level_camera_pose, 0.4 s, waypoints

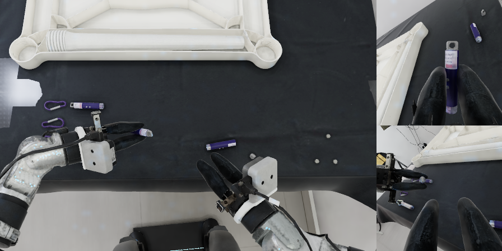R 51 576 93, -61 26 75, 77 41 49, 19. L -75 614 154, 89 33 32, 10 53 -84, 12. Camera 719, 3 96 26, 100 -3 0
R513644273439526575577541549019 L481653288589533532510553416012

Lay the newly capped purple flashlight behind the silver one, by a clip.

R519644274438532571577538551019 L478653291586532540520552417000
